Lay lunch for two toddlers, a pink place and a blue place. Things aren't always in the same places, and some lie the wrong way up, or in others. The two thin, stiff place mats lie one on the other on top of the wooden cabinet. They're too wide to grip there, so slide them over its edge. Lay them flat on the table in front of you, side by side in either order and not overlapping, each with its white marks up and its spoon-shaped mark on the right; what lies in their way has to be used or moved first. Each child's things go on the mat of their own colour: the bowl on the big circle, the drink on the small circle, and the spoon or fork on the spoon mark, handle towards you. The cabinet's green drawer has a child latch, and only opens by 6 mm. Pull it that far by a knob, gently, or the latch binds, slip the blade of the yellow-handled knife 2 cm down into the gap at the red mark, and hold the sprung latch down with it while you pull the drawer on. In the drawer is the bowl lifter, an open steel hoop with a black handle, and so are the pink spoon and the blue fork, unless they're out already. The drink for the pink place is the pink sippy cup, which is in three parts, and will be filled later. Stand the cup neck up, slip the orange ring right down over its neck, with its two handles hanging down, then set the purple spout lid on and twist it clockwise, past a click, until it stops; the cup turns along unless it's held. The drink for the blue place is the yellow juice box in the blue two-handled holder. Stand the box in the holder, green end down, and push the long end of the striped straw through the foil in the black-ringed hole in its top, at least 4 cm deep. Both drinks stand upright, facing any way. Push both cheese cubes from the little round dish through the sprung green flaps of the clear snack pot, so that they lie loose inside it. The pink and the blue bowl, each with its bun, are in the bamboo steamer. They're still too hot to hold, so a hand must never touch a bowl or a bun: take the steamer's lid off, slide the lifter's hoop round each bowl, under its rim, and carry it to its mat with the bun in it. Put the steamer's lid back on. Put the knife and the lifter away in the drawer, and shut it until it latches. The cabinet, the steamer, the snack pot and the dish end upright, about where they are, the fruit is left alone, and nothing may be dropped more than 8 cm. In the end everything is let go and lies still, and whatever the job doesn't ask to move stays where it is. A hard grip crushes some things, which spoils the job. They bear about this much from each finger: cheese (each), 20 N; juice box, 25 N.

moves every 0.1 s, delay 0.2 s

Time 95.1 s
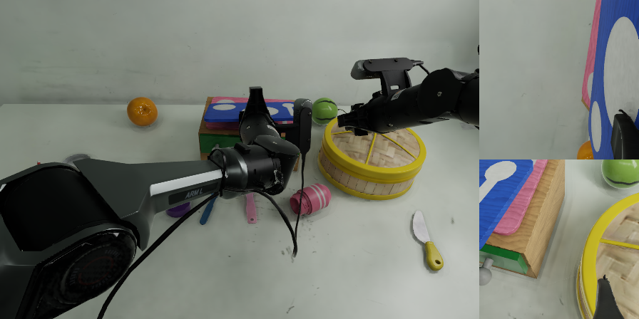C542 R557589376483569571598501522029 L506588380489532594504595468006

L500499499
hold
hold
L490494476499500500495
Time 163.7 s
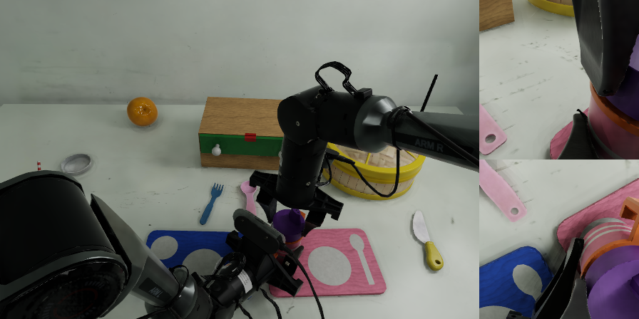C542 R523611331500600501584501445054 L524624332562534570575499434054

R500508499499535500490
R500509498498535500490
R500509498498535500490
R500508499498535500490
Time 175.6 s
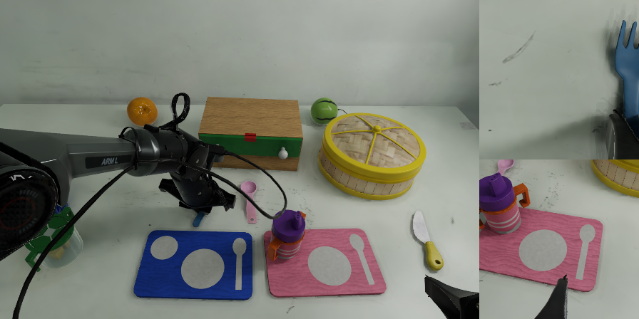C542 R567589298478557579597501526075 L483629354506596529596502474013

L507480507504500497500
L506483506504500497500
L505489504503500498500
L503496501
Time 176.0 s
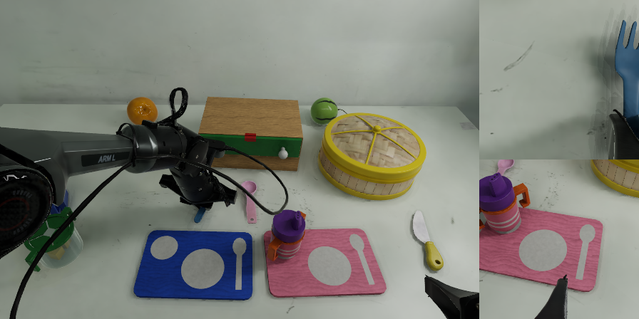C542 R567589298478557579597501526075 L484625355508595532596501474013

L503499500
L502499500
hold
hold
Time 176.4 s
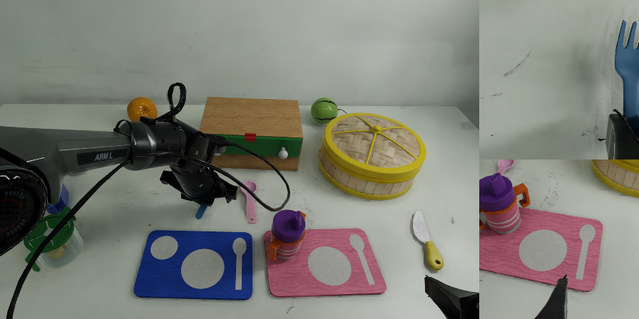C542 R567589298478557579597501526075 L485624355509594532596500473013

hold
hold
hold
hold
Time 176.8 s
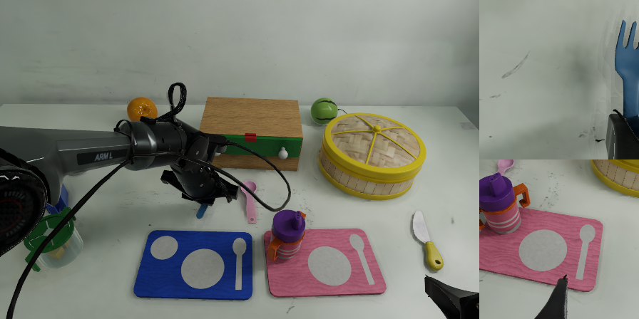C542 R567589298478557579597501526075 L485624356509594533596500473013

L501483495499499500490
L503465491
L513472468499493500490
L522486449499489500490
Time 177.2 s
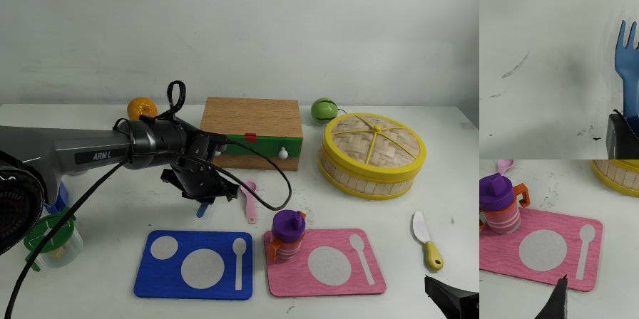C542 R567589298478557579597501526075 L485620355509594533596500473012

L527504434498485500490
L526514429497484501490
L522515438498485501490
L519514446499487501490
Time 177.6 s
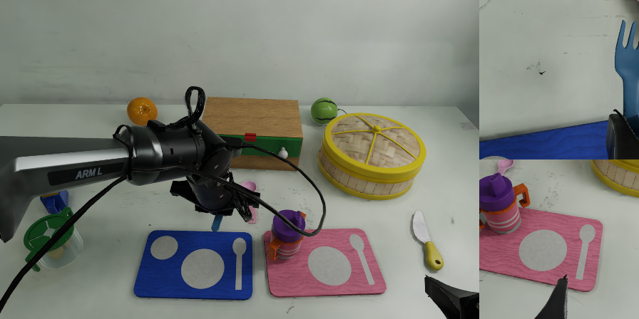C542 R567589298478557579597501526075 L496616336506594534599499486012

L509519465500491502490
L501524481500494502490
L496524493500497502490
L495524498
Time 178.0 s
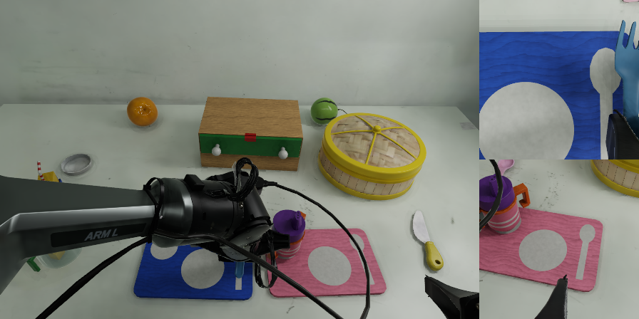C542 R567589298478557579597501526075 L503620322503594535600498497012

L494520500
L494517500499499503490
L494515500499499503490
L494515500499500503490
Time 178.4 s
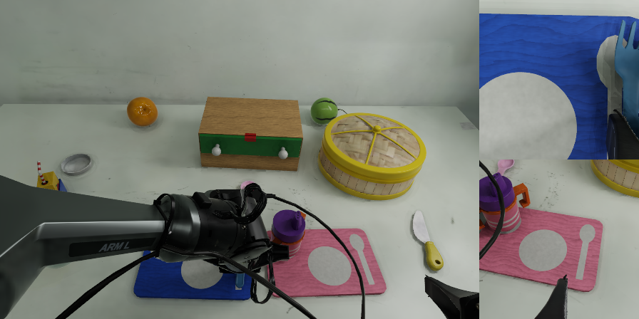C542 R567589298478557579597501526075 L502625322503594535600497498012

L494512500
L494510499
L493508499499500503490
L493508499499499503490
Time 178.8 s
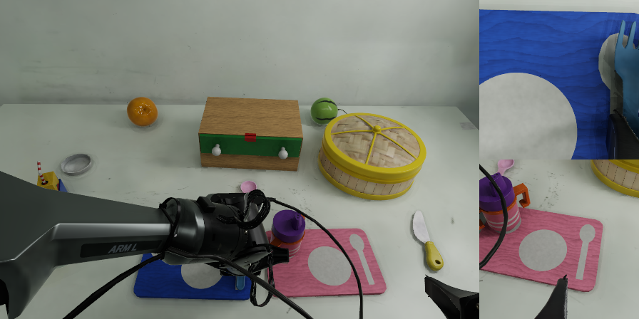C542 R567589298478557579597501526075 L503626322503594535600497498012

L493508500499499503490
L493508499499500503490
L494506499
L495504500
L497502500
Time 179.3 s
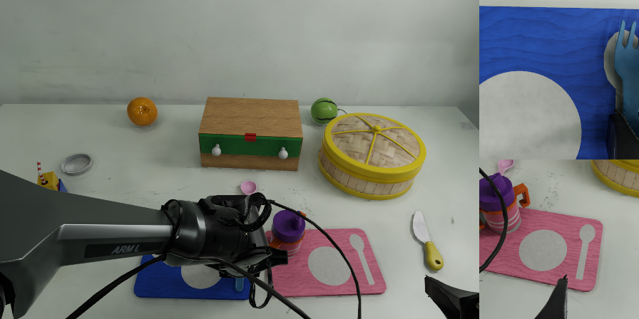C542 R567589298478557579597501526075 L502628321502594535600499498012

L497502500
L498502500
L498502499
L498502499
L499502499
L499502499
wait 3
R495502507496501500460 L499501500500500500514
R487501514494502500460 L499501500500500500514
R483496517497502500475 L499501500500500500510
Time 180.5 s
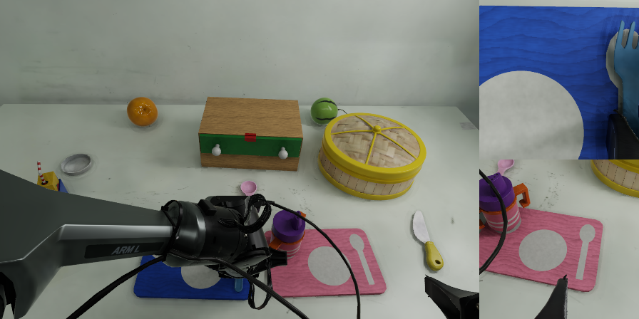C542 R567590298478559578597501526060 L502628321502594535600499498015

R469490532497504500494 L498501499
R458490545493506499500 L497481492
R450492553489507499500 L496462485
R447494554487506499500 L482449478499504500500
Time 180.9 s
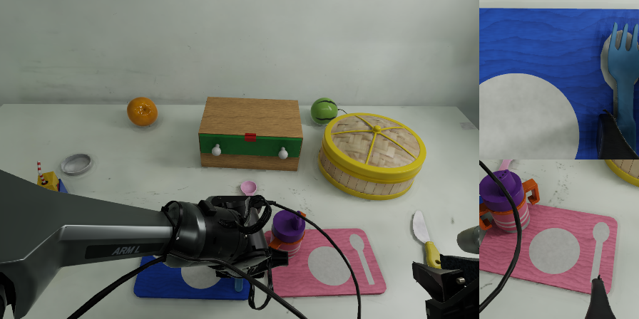C542 R558590306481566573597501524035 L502628321502594535600499498024

R447497553486506499500 L473442474499509497500
R447500552485506498500 L456449472500515494500
R448503550484506498500 L443456473502517492500
R449510549484505498500 L437460475507516490500
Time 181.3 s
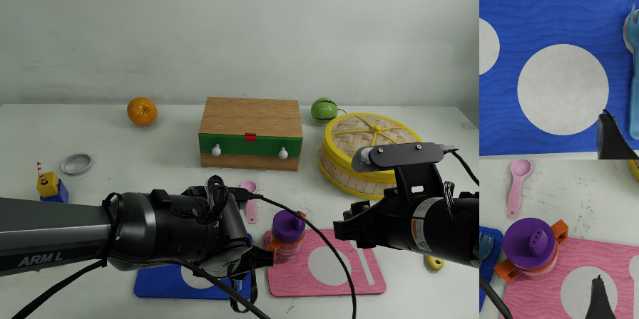C542 R540590324487577562598502517035 L491613313502595533599502489024

R450518547484505498500 L439460477513515487500
R454531544485504497500 L440459479522511486500
R457539541485504497500 L440459481530507486500
R464540535487504498500 L445461484536502489500
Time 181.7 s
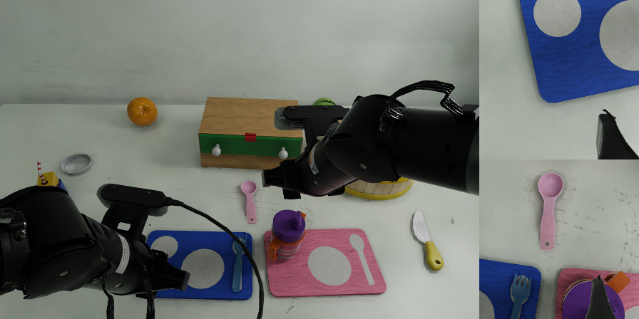C542 R521596341493587548599502512035 L465602302515591538596495474024

R469537530489504499500 L451463487539498492500
R479527523492503499500 L465467492534496495500
R485519518494503500500 L476471496528496497500
R493509510496502500500 L489477501518497498500
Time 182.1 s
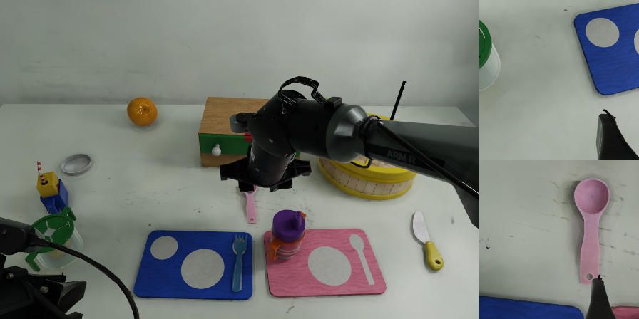C542 R509609351496593537600500509035 L446595295520570569596498474024

R499502506 L497480504512499497500
R502499503 L501482505508500497500
R502498503 L503483505507501496500
R502498502 L503484505507501496500
